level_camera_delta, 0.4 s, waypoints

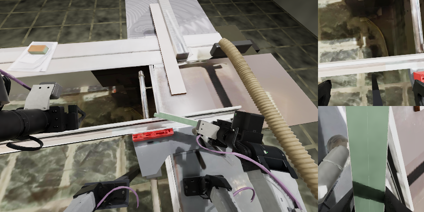R 259 490 123, 0 86 51, 22 -49 84, 26. L -287 342 121, -2 89 45, 100 -1 7, 90. Camera 637, 3 90 43, 100 -3 0

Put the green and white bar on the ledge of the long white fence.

R421482535514463502474
